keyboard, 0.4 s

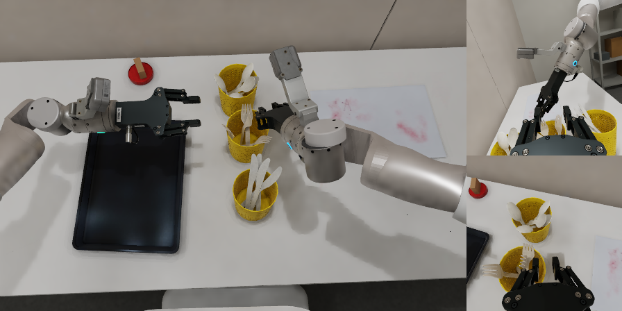R 72 696 383, -25 71 66, 94 1 34, 22. L -72 607 330, 100 -7 2, 3 18 -98, 36. Camera 852, 0 93 38, 100 0 0

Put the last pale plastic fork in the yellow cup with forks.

R> d1 r19 s1
